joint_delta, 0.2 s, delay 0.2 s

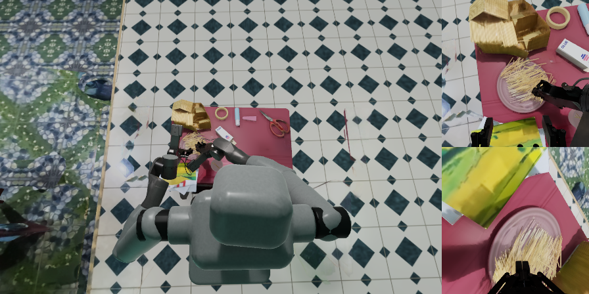R joints 37 -7 -77 -39 -43 1 30, 411 171 33, 28 46 -84, 63 58 52, 1. L joints 18 31 11 -124 -50 60 32, 364 233 188, 56 -9 -83, -16 -99 0, 70. Camera -26 57 1344, 32 -1 -95, -1 -100 0

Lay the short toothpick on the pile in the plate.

R500495500506500498497499
